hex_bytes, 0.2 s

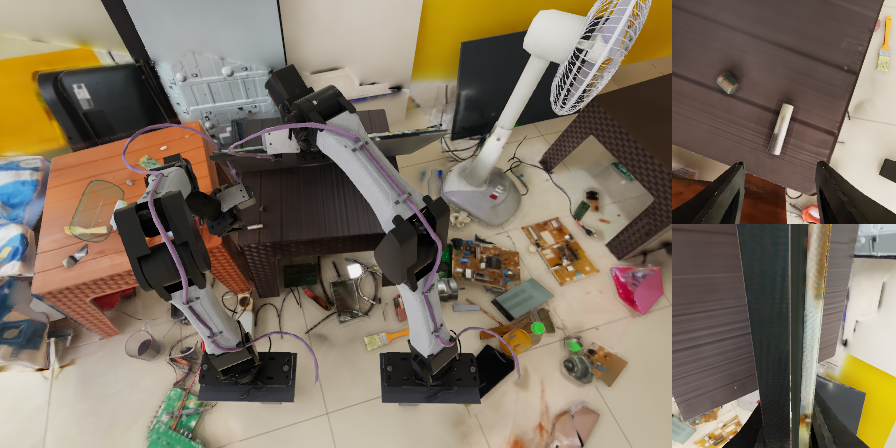R -66 581 560, -5 82 57, -10 -57 82, 18. L -266 778 492, 45 87 21, 43 -1 -90, 41. Camera 828, -2 85 52, 100 3 0

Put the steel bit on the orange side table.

8057FC7FE800800800EE78098008BA7EA80880486A
